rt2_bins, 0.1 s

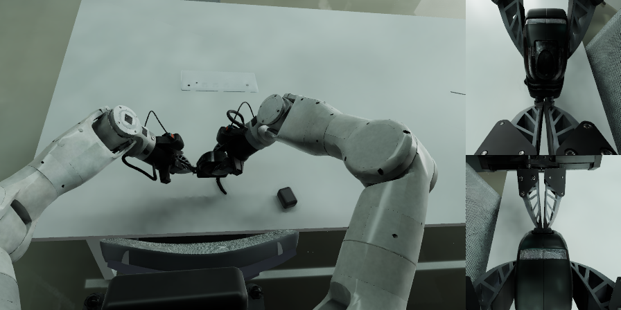R 500 -92 144, 0 59 -81, 100 -1 0, 42. L 501 -21 117, 0 -70 -71, -100 0 0, 0. Camera -3 -5 913, 57 -15 -81, -8 -99 12

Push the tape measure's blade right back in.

0 128 129 128 128 128 128 255 128 127 128 128 128 128 255
